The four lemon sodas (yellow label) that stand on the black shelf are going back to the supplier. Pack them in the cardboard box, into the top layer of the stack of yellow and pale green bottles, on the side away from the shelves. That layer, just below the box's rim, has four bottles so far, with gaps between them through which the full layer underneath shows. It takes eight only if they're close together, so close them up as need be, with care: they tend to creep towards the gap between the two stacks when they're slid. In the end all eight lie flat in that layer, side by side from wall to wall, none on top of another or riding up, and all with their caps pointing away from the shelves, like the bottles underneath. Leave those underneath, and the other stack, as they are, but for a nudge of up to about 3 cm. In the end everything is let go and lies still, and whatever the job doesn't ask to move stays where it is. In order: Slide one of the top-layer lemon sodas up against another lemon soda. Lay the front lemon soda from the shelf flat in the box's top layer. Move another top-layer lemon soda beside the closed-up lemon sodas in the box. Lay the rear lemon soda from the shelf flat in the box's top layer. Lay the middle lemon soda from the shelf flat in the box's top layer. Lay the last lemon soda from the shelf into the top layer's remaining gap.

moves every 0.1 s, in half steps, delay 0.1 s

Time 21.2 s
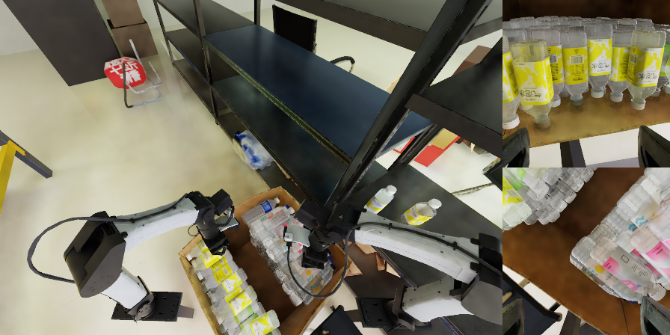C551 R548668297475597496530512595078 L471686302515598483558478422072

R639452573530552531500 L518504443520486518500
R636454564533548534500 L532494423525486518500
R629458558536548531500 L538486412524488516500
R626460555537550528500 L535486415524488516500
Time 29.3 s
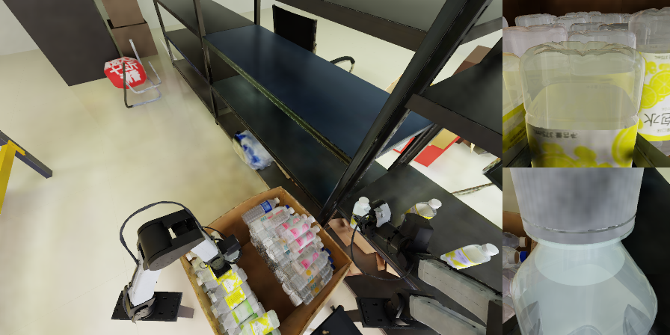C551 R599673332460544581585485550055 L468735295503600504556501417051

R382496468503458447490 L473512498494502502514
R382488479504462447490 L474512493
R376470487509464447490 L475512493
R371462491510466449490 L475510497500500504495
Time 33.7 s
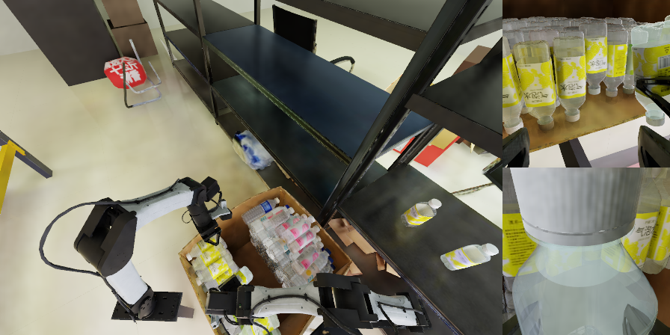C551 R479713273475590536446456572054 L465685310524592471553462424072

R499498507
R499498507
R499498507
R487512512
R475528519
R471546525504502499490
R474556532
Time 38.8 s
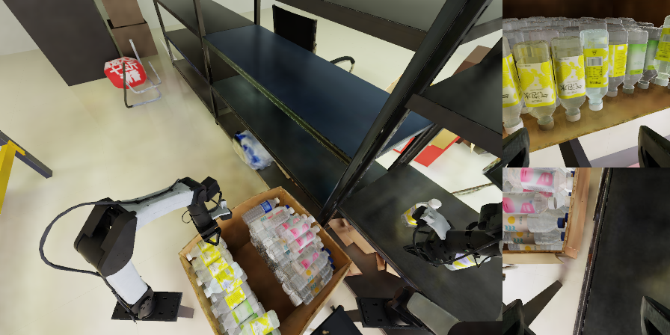C551 R625649299469588536576500565078 L465685310524592471553462424072

R640456494540548519500
R644462488542548518500
R639474475545544514500
R633482466545544514500
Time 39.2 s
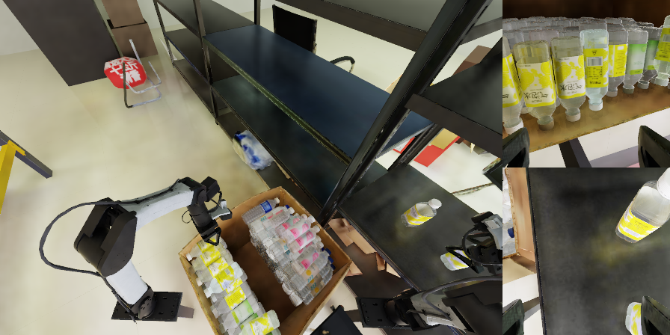C551 R653643294482581556594496535078 L465685310524592471553462424072

R618494466543538511500
R608502468542534509500
R583510475540526508500
R566514482538522509500
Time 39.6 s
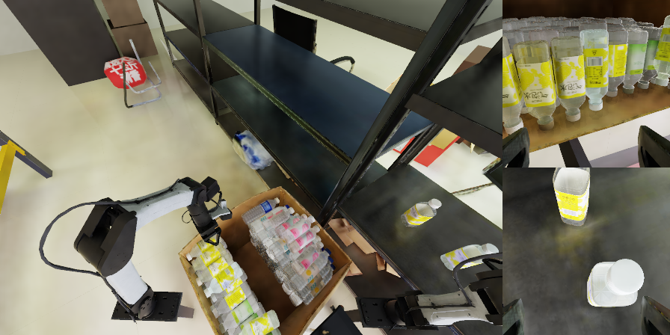C551 R676645283495570571599497510078 L465685310524592471553462424072

R538516498532514509500
R518516508526510511500
R503508514522506511500
R496504512520506512500
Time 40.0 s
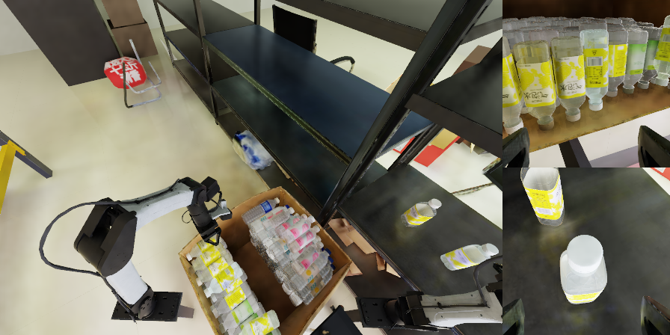C551 R681648281498565576600497506078 L465685310524592471553462424072

R494504511518504512500
R492504512516504513500
R494504511515504511500
R494502511515504511500
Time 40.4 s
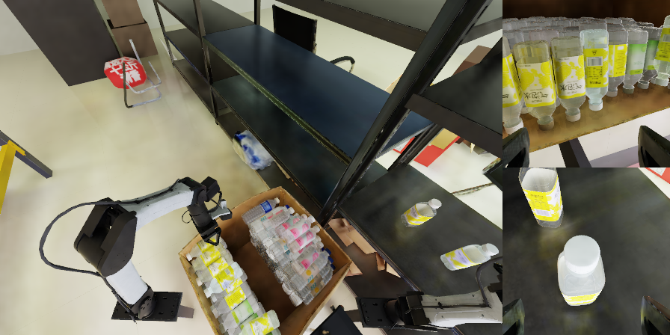C551 R682648281498564577600497506078 L465685310524592471553462424072

R494502511515504511500
R494502511515506511500
R492502512515506511500
R492502512515506511500
R492502512515504511500
R492502512515504511500
R492502512515506511500
R492502512515506511500
R491502510515506511500
R489502511515504511500
R489502511515504511500
R492502512515506511500
R492502512515506511500
R492502512515506511500
R490502513515504511500
R490502513515504511500
R492502512515506511500
R492502512515506511500
R490502513516506513500
R498512533527508513515
R506522553538512513515
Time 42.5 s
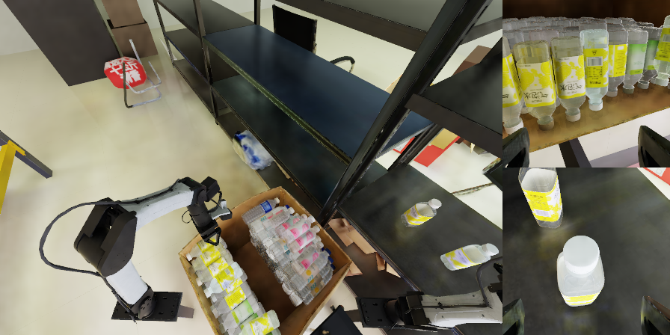C551 R682648281499563577600495506082 L465685310524592471553462424072

R493534569548512524507
R476540581555510534500
R469544573552506533500
R465546559549502532500
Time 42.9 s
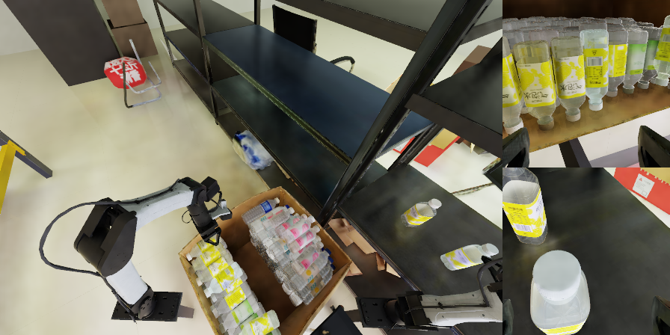C551 R685655289502552586600492502092 L465685310524592471553462424072

R465548542547500526500
R465552531546498518500
R467552524543500517500
R469552519543500515500
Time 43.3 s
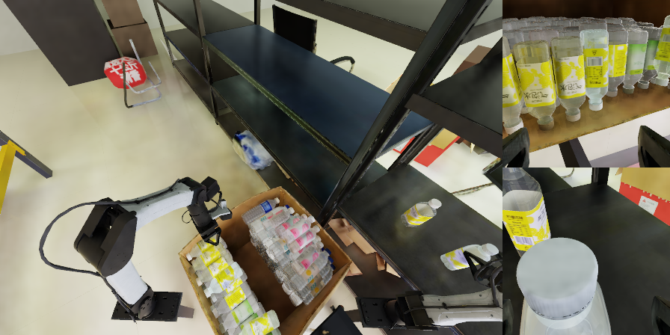C551 R683665293499538593600497502092 L465685310524592471553462424072

R471540514535502518500
R474532510529504519500
R477512507523506514478
R477504507517504517478
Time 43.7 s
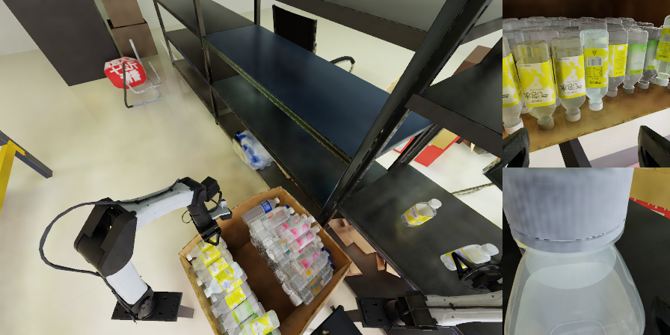C551 R682673295496528596600500504087 L465685310524592471553462424072

R477500507516504517474
R479500506515504516484
R481500506515504516473
R481500506515504516480
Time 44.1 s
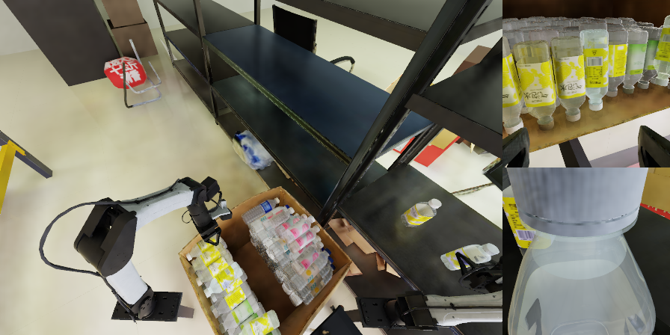C551 R682673295496527596600500504053 L465685310524592471553462424072

R479500506514504518481
R477500507513506521483
R471480509508502525483
R461460511501498530483
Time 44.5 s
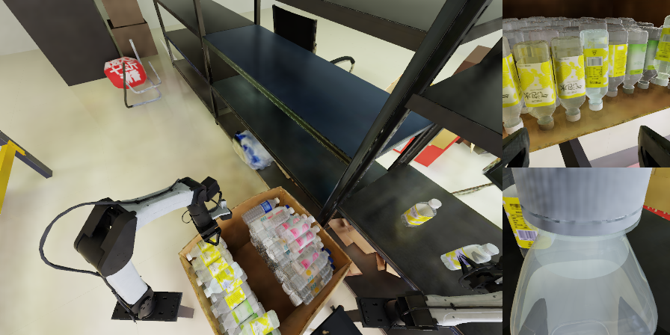C551 R681673295496527596600500504048 L465685310524592471553462424072

R432448523487488527490
R416440538478478515490
R383442551472466505490
R356456554467460504490
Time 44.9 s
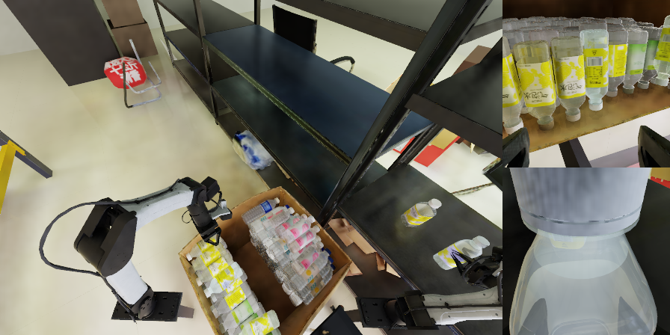C551 R669668299481543588598508517048 L465685310524592471553462424072

R335478545465456503490
R326494533463456504490
R324508519463456504490
R324514508463456504490
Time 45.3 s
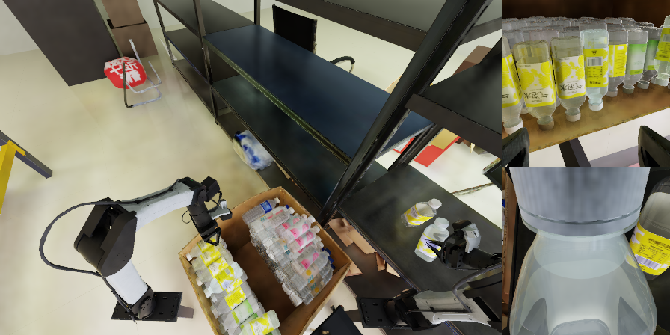C551 R644665307463565566589504546048 L465685310524592471553462424072

R326516501465456503490
R328518496467456503490
R331516492471454503490
R334516489472454505490
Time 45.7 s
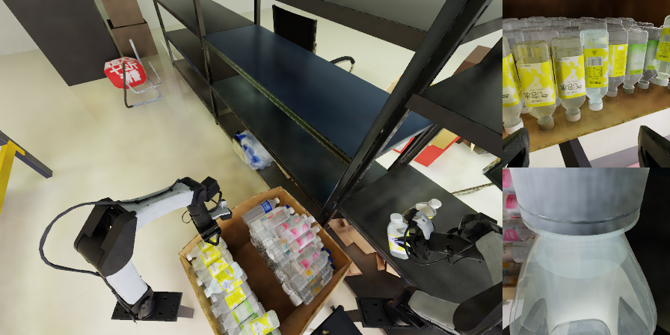C551 R617667309452579538568506573048 L465685310524592471553462424072

R334512484469456504490
R334508478465456503490
R337506469463458500490
R341502469465458493490
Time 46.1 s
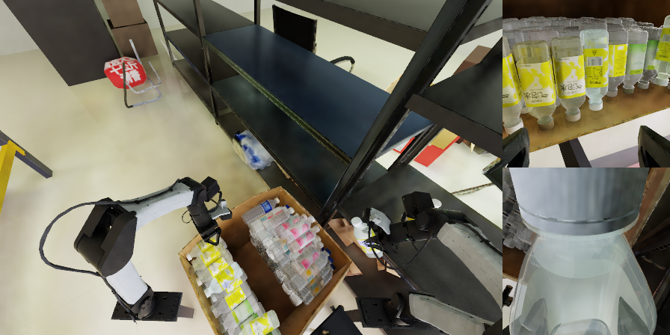C551 R593670307450586511542513590048 L465685310524592471553462424072

R341502463471460486490
R341506458475462482490
R345514452483464479490
R348518449488466475490
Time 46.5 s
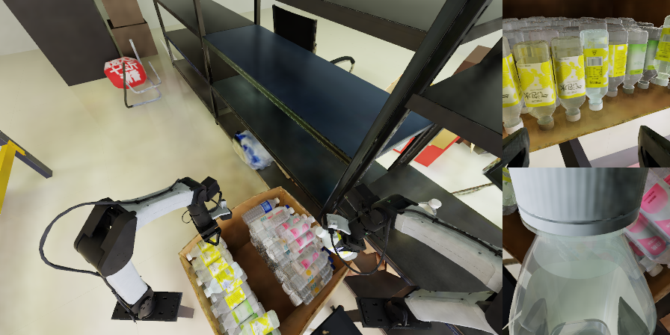C551 R563673300465592484509520597048 L465685310524592471553462424072

R355524444496466474490
R358528443500468474490
R367534437507468475490
R371538435514468475490
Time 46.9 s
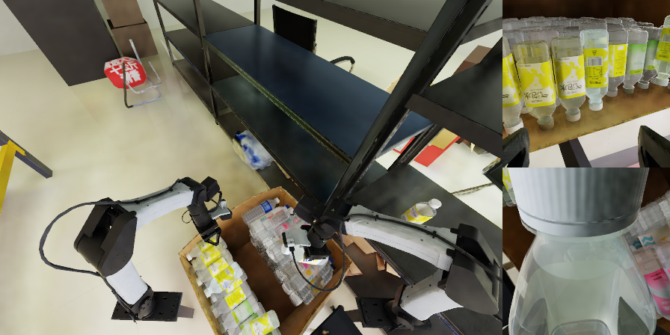C551 R537678292483597482486516598048 L465685310524592471553462424072

R376542433519466477490
R379544434524466480490
R376548438529466486490
R373552441534464493490
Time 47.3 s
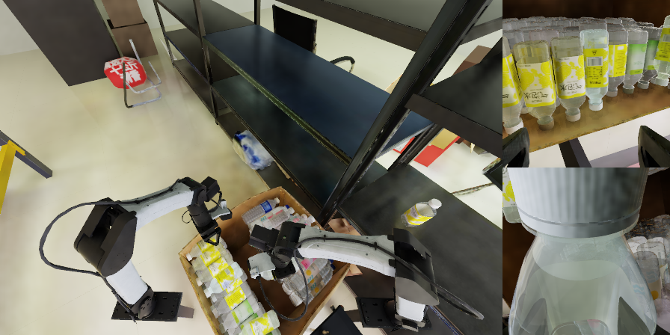C551 R513686281496600494464504593048 L465685310524592471553462424072

R376560444532466500490
R382566448529468503490
R404570459524476506490
R418570468517480506490
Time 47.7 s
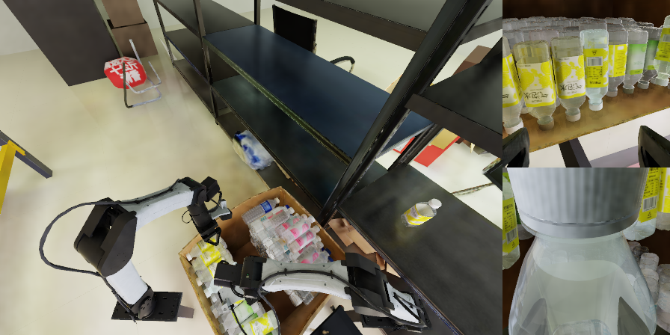C551 R494697272495600508448490585048 L465685310524592471553462424072

R449562480512488502490
R462554487507492501490
R479538491504496500490
R488526492
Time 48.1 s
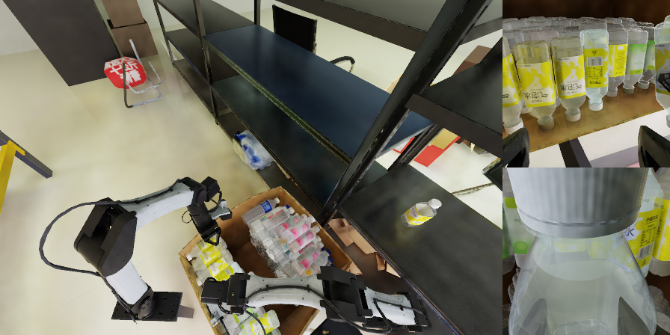C551 R484709269492599515443483580048 L465685310524592471553462424072

R494510491
R494502491
R496500491
R498500490
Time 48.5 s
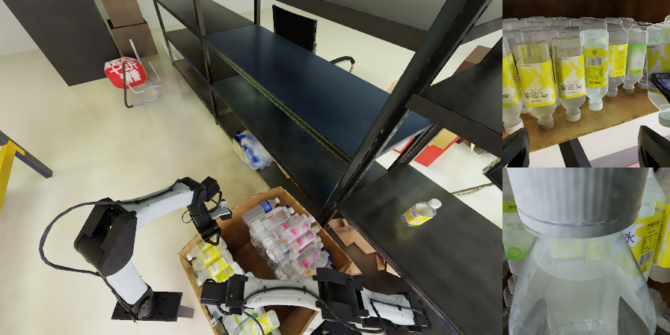C551 R484710269492598516443482580048 L465685310524592471553462424072

R500502489
R500502489
R500502489
R500502489
R500502489
R500502489
R501502491
R501502493
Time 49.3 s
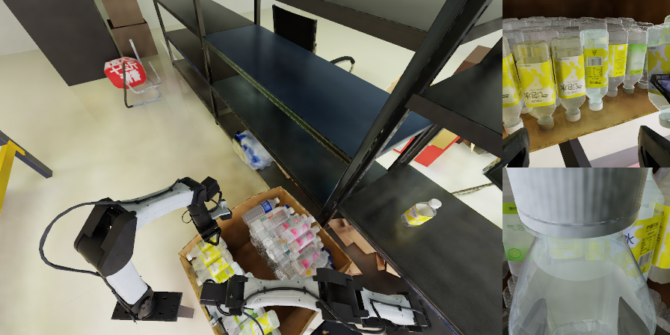C551 R484710268492598516442482580048 L465685310524592471553462424072

R500502496
R500502496
R500502496
R500502496
R500502496
R500502496
R500500496
R500500496
R500500496
R500500496
R500500496
R500500496
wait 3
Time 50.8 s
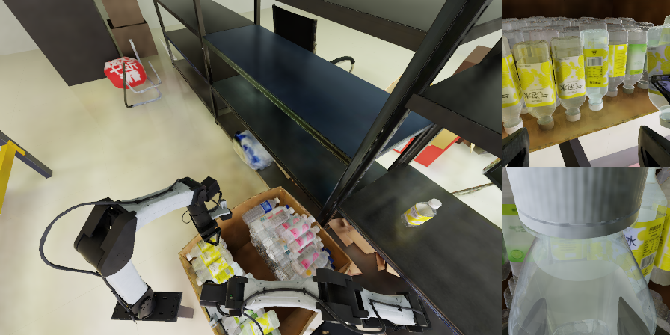C551 R484710268492598515442483580048 L465685310524592471553462424072

hold
hold
R491518499
R481534497
R479554496498498501490
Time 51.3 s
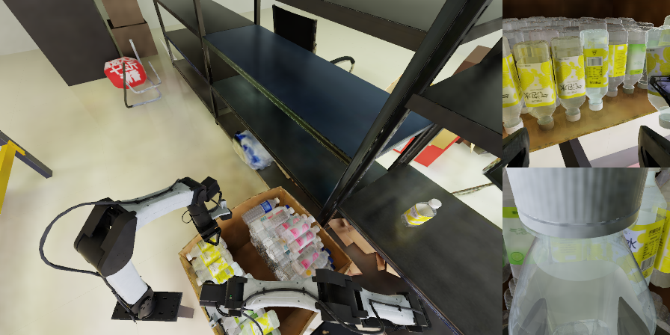C551 R482712268491598515442482580048 L465685310524592471553462424072

R483564496
R487560501
R488552507
R488546509
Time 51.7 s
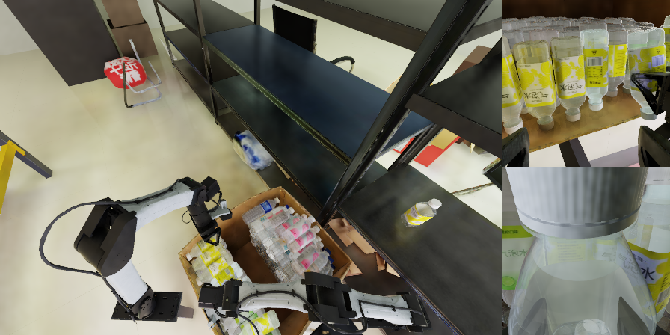C551 R480723267492599514441484579048 L465685310524592471553462424072

R492544512500498500490
R497538514
R500532515
R499520513500500500514
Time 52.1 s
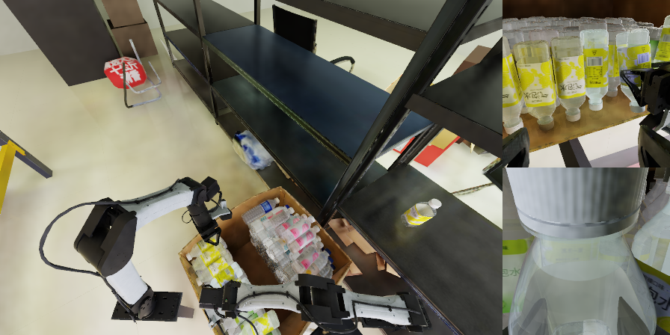C551 R480730267493599514440484578048 L465685310524592471553462424072

R496510512
R496506510
R504514511499502498491
R509522512499502496494
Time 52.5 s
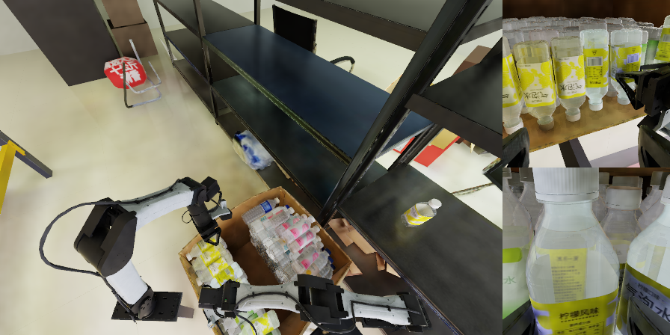C551 R478729267490599514440483578056 L465685310524592471553462424072

R510524513
R512528513
R517532515500502494500
R534512510499504487500
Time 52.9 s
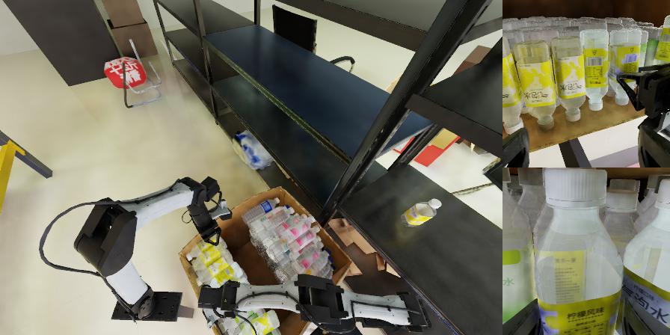C551 R477729267489598514440482578054 L465685310524592471553462424072

R552490505499504481500
R554450500500506483525
R545410493498508490525
R549374509492520501511
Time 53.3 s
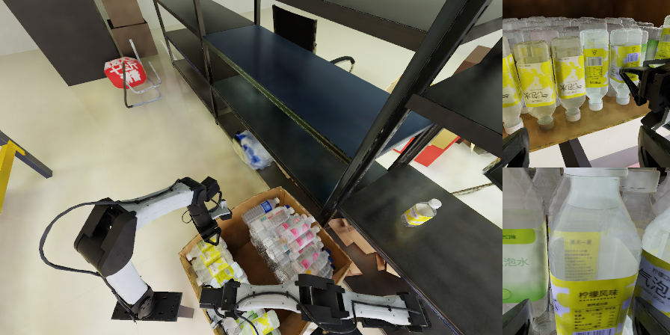C551 R483725267498599514439488578078 L465685310524592471553462424072

R560358526486532508500
R586374543480544508500
R606398565476556505500
R623424576474562504500
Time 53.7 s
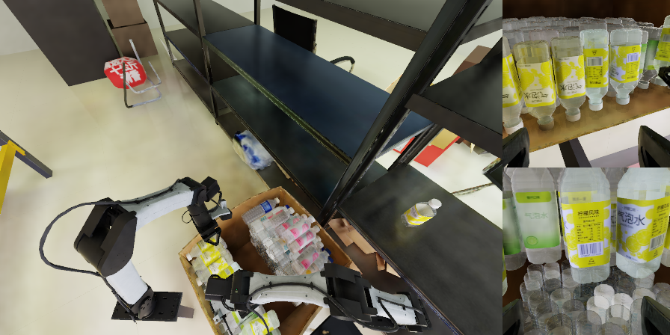C551 R492702272493599508453489587078 L465685310524592471553462424072

R633436569473564502500
R642440559474562504500
R646440552474560506500
R649442548477560507500
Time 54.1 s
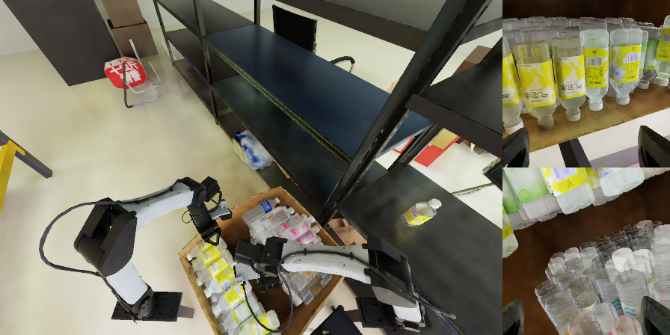C551 R510691284492600501479497598078 L465685310524592471553462424072

R650446547478560511500
R650452546483558516500
R649456544483556517500
R647458540489552522500
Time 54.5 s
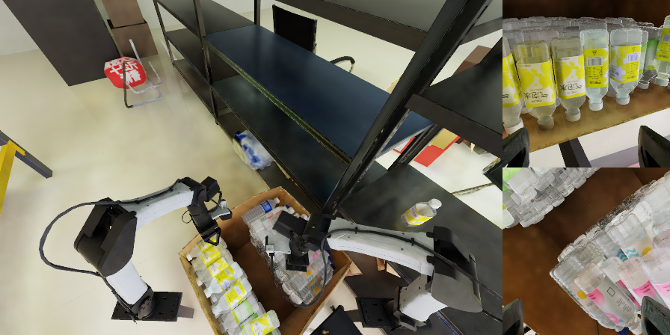C551 R536678297481598499513504599078 L465685310524592471553462424072

R649462537493550525500
R648466531500546526500
R646470530505542528500
R643474523512542530500
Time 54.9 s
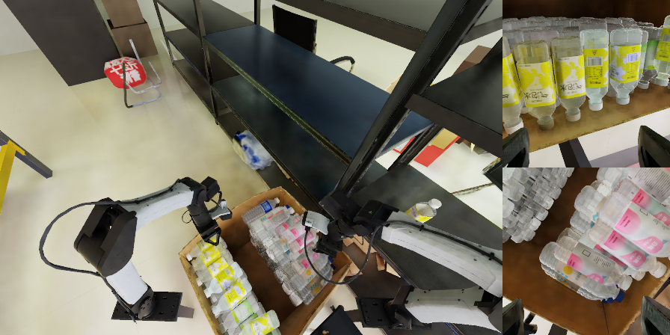C551 R561667307467594511542505591078 L465685310524592471553462424072

R641476519516544530500
R639476513520548529500
R637476514524550527500
R633478514527552526500
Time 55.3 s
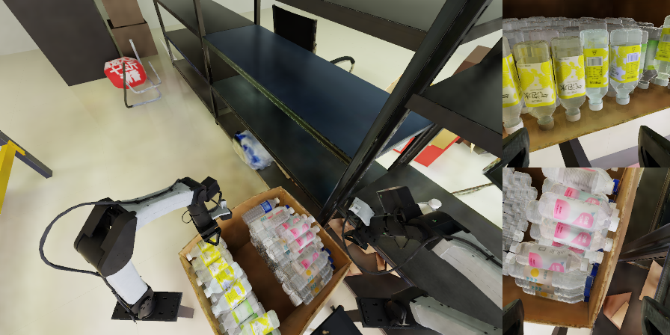C551 R588658314461583539569499572078 L465685310524592471553462424072

R628480513529552523500
R627480511529554523500
R627480511527554524500
R632482507526556526500
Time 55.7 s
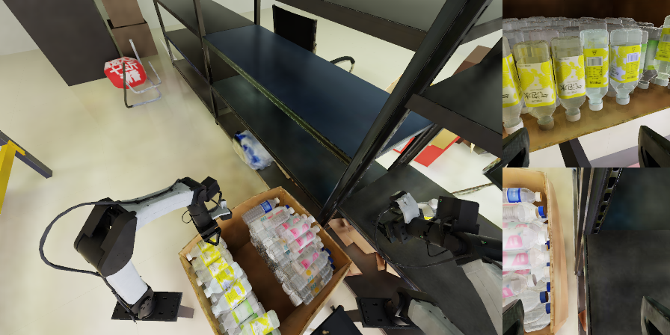C551 R611650319473570566589493545078 L465685310524592471553462424072

R638484505525560529500
R637492499523554525500
R633500494521550526500
R615520493516540524500
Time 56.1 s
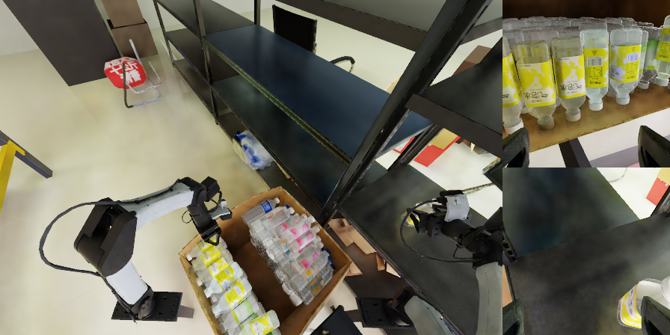C551 R642639321501551586599490504078 L465685310524592471553462424072

R600534492513532523500
R571550495506522521500
R551560499504516520500
R523564499497508520500
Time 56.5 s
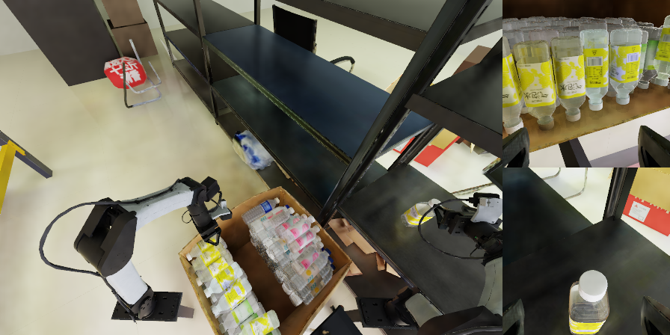C551 R659640322514544589599492488078 L465685310524592471553462424072

R507568495492506523500
R497558493493504520500
R494546491496504517500
R494542490495502515500
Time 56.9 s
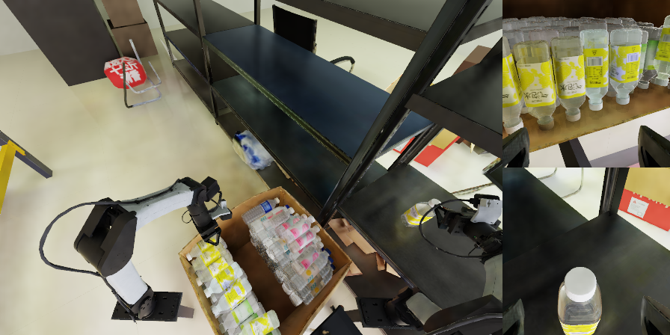C551 R661643322514545588599495487078 L465685310524592471553462424072

R494542490495502515500
R494540490495502515500
R492540490495502515500
R492540490495502515500
R492540490497502514500
R492540490497502514500
R492540490495502515500
R492538490495502515500
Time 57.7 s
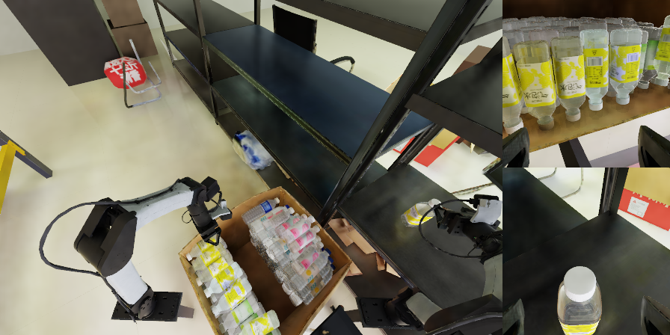C551 R661644322514545588599496487078 L465685310524592471553462424072

R492538490495502515500
R492538490495502515500
R494538490495502515500
R494532490496502512500
R493522494499500507500
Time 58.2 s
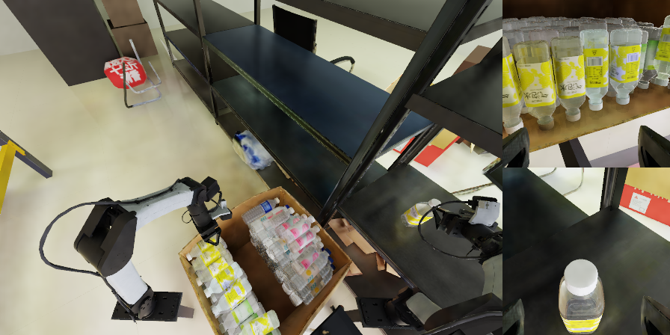C551 R661647322513547587599499486078 L465685310524592471553462424072

R494516496499500507500
R494514496
R494512496
R494512496
R494512496
R494512496
R494512496
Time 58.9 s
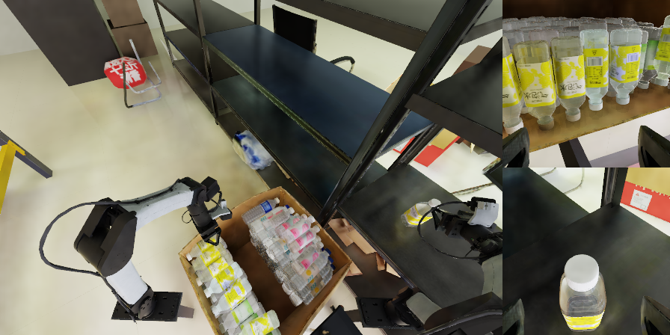C551 R660647322512547587599500486078 L465685310524592471553462424072

R497508497
R497506499
R499502498
hold
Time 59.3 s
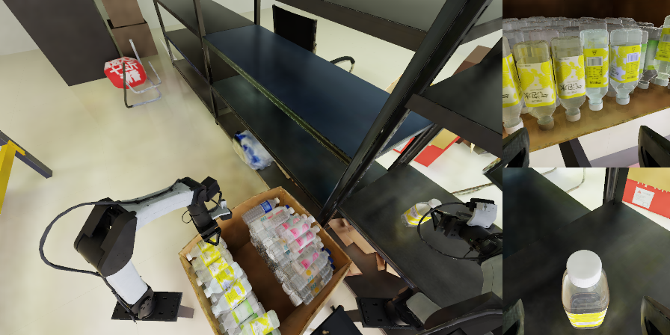C551 R660648321512548587599501486078 L465685310524592471553462424072

R510502515507502495514
R519500531513504490514
R517514538514506492507
R511532539509506501500
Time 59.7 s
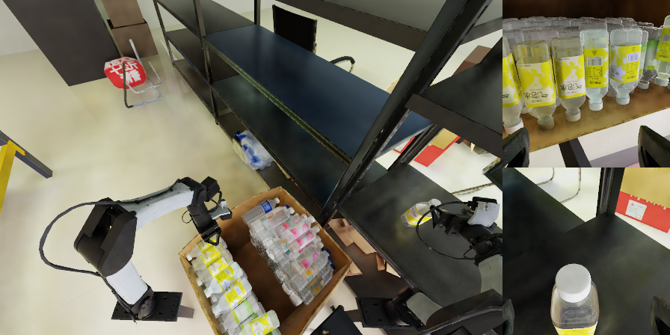C551 R663647325516539591599495485092 L465685310524592471553462424072

R508540536506506504500
R506540532506506504500
R505538528508504503500
R503538525508504503500
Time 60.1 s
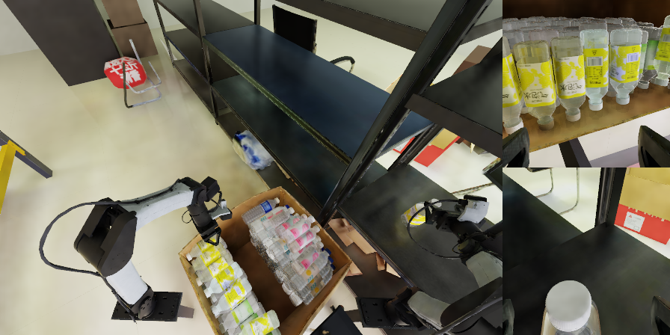C551 R664652330516533593599496484092 L465685310524592471553462424072

R499540520506502504500
R498540516506502504500
R496540512507500501500
R496540510507500501500
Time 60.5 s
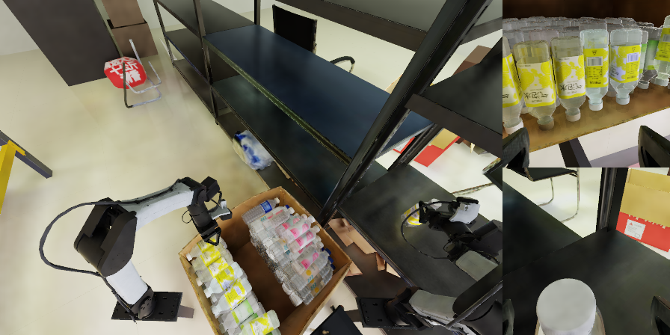C551 R664657333516527595599496484092 L465685310524592471553462424072

R492540507506498504500
R488538509506498504500
R488536507508496503500
R488536507508496503500
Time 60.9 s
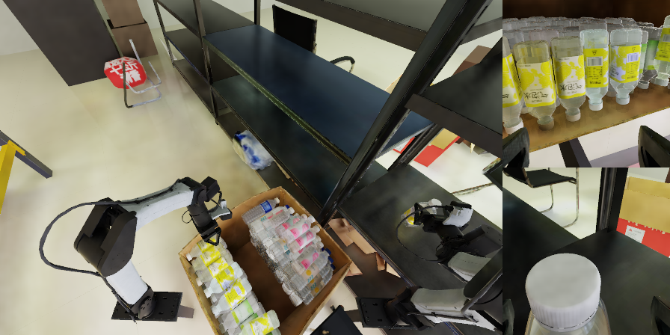C551 R664663334516522596599496484092 L465685310524592471553462424072

R487538505506496504500
R489540504504496505500
R488542503501496508500
R488544503497498510500
